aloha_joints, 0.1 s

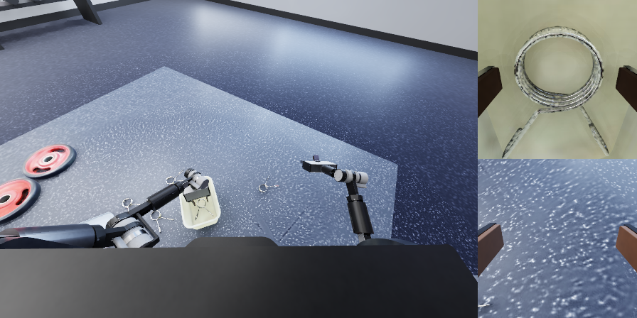R joints 110 -78 -87 -77 17 52 -7, 690 -456 233, 72 2 -69, 1 -100 -2, 74. L joints -108 -104 128 -48 -7 75 -56, 514 200 34, -12 -5 -99, 30 -95 1, 74. Torso joints 173. Base. Camera 136 -1 1028, 58 -3 -81, -1 -100 3
[-1.878, -1.817, 2.237, -0.846, -0.126, 1.304, -0.976, 1.00, 1.912, -1.354, -1.522, -1.347, 0.299, 0.900, -0.127, 1.00, 0.173, 0.000, 0.000, 0.000]

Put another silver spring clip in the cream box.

[-1.879, -1.815, 2.242, -0.847, -0.129, 1.304, -0.979, 1.00, 1.912, -1.354, -1.522, -1.347, 0.299, 0.900, -0.127, 1.00, 0.173, 0.000, 0.000, 0.000]
